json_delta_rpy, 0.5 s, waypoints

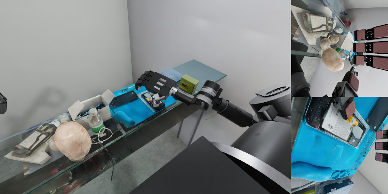R 597 -427 35, 40 71 -58, 87 -49 0, 100, tips -31 88 164, 22 193 214, 18 219 189, 19 239 159. L 588 174 282, -59 -78 19, -74 62 26, 40, tips -21 -99 156, -32 -139 155, -37 -159 131, -36 -177 103. Base. Head -36 41. Camera 96 -37 595, 61 -43 -66, -58 -82 0

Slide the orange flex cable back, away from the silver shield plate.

{"right": {"position": {"x": -4.7, "y": -0.4, "z": -0.3}, "rotation": {"roll": -0.1, "pitch": 0.0, "yaw": 0.0}, "thumb": {"thumb_x": 0.3, "thumb_y": 0.2, "thumb_z": -0.2}, "index": {"index_x": 0.3, "index_y": 0.3, "index_z": 0.3}, "middle": {"middle_x": 0.3, "middle_y": 0.3, "middle_z": 0.2}, "ring": {"ring_x": 0.3, "ring_y": 0.3, "ring_z": 0.2}}, "left": {"position": {"x": 0.0, "y": -0.2, "z": 0.0}, "grip": 0.32, "thumb": {"thumb_x": 0.7, "thumb_y": -0.2, "thumb_z": 0.1}, "index": {"index_x": -0.1, "index_y": -0.1, "index_z": 0.1}, "middle": {"middle_x": 0.3, "middle_y": -0.8, "middle_z": 0.6}, "ring": {"ring_x": 0.0, "ring_y": 0.1, "ring_z": -0.1}}, "head": {"pan": -0.1, "tilt": 0.0}}
